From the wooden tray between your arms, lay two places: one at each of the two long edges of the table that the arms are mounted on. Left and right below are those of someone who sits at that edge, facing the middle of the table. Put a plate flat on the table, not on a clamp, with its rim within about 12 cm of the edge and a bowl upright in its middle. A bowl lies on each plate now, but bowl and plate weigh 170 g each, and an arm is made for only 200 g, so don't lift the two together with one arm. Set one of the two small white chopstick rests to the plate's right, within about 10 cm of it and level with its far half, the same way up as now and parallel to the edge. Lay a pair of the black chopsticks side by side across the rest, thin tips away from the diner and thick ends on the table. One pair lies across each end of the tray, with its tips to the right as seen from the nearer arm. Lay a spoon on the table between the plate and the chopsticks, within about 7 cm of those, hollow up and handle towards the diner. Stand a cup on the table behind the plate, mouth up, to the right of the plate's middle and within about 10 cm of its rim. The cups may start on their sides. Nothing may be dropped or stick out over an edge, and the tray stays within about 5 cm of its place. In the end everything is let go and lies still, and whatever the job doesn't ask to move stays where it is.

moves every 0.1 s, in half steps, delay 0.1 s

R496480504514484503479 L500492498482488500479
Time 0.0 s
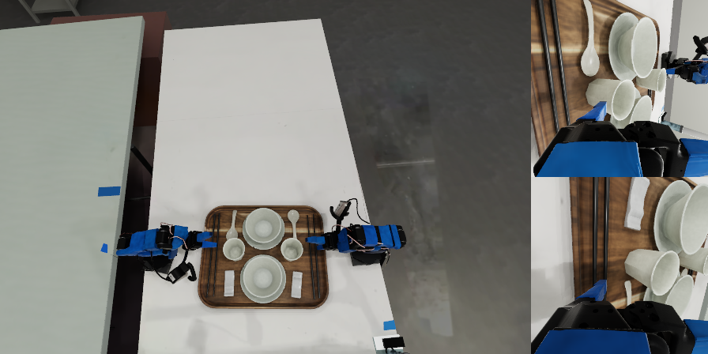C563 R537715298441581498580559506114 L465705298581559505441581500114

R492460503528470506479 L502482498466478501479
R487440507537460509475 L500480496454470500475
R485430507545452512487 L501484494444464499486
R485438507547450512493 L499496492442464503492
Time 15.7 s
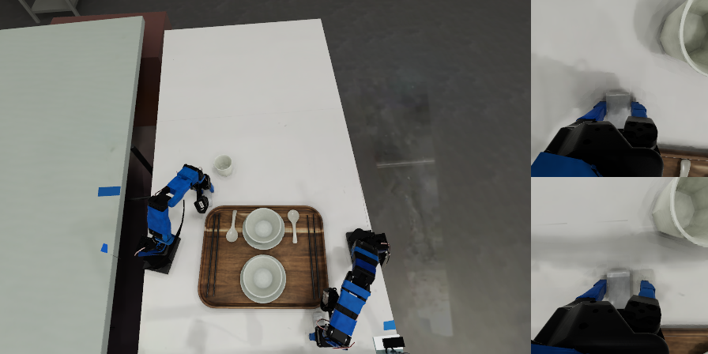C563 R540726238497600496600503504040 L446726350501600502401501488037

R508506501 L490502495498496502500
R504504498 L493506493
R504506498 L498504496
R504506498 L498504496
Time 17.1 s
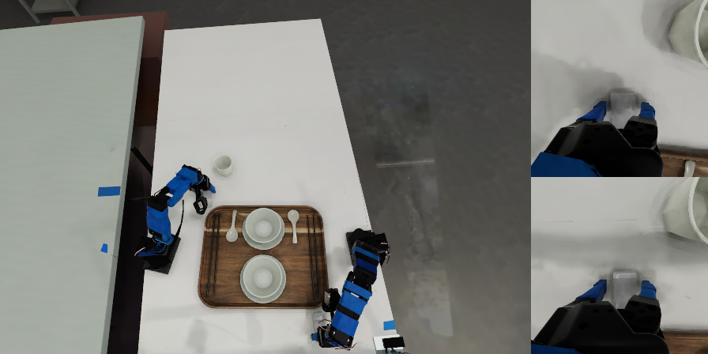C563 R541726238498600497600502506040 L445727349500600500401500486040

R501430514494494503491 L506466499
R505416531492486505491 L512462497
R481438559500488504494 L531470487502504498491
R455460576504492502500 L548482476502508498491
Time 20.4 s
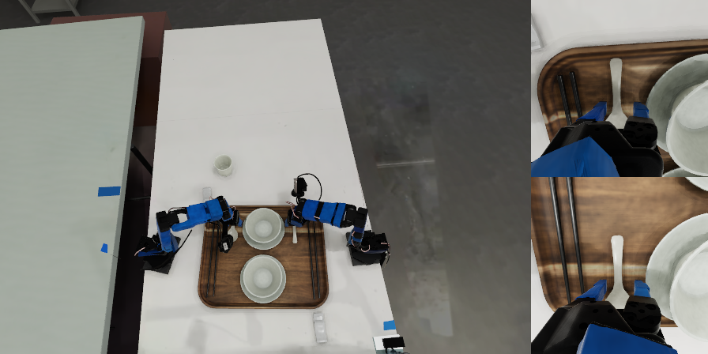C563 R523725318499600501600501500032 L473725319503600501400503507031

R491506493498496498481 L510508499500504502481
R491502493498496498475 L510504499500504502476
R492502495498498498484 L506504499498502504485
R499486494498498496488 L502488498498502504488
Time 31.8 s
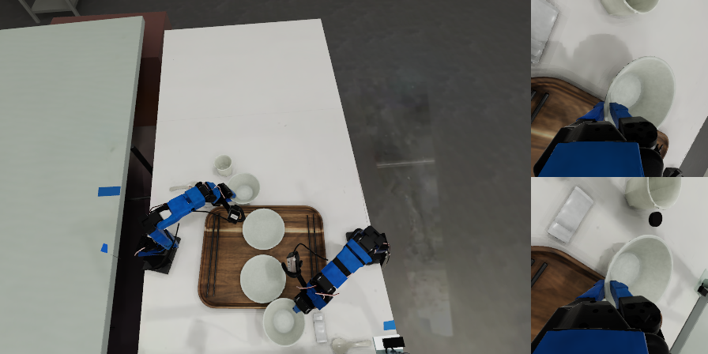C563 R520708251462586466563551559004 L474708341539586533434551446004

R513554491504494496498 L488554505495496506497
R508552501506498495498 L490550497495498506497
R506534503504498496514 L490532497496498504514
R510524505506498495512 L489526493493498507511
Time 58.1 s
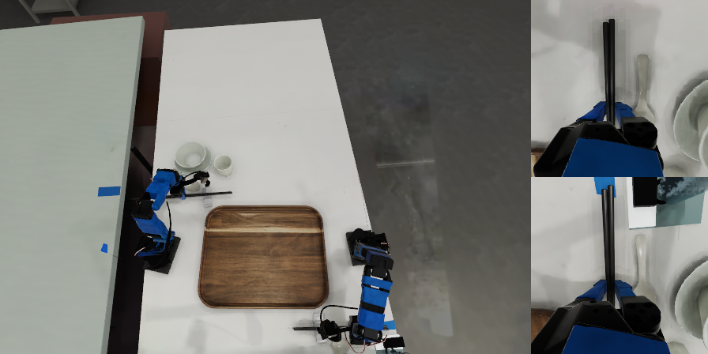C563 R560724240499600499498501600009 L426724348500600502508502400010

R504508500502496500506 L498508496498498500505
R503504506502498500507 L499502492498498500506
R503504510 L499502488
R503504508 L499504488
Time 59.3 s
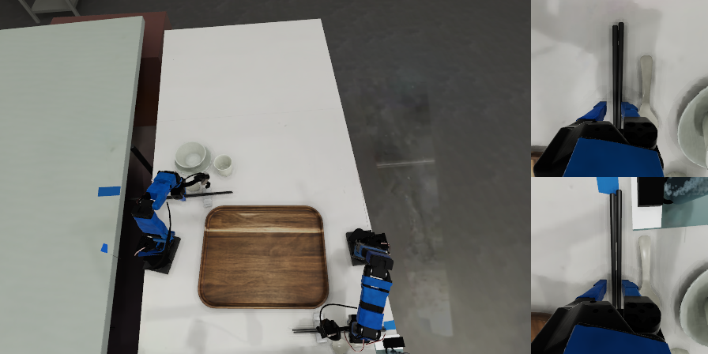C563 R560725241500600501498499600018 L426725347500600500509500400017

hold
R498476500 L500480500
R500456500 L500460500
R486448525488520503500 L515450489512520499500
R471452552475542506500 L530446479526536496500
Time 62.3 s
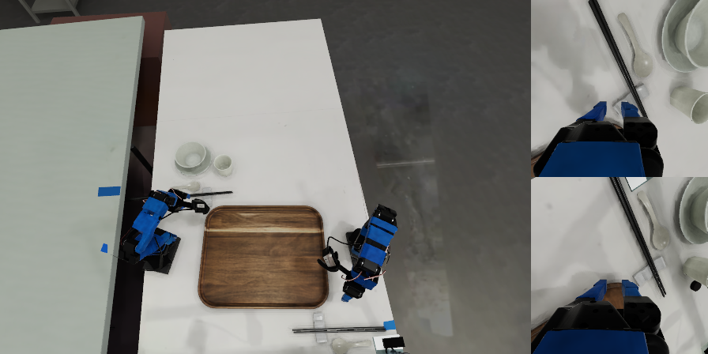C563 R554709262484594469542535584018 L435708336512594533466535413017

done
